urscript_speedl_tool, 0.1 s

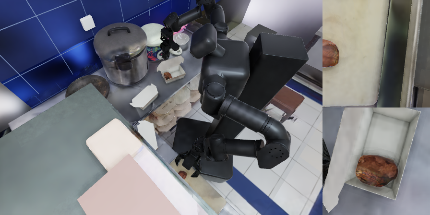R 35 1022 1133, 0 100 0, -76 0 -65, 0. L 128 1083 220, -31 87 -38, -78 -1 62, 95. Camera 1194, 0 84 53, 100 0 0

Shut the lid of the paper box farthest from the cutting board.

speedl(in_tool([0.044, 0.011, 0.006, 0.00, 0.00, 0.00]), a=5) # right
rq_move(255) # right
speedl(in_tool([0.000, 0.000, 0.000, 0.00, 0.00, 0.00]), a=5) # left
rq_move(0) # left
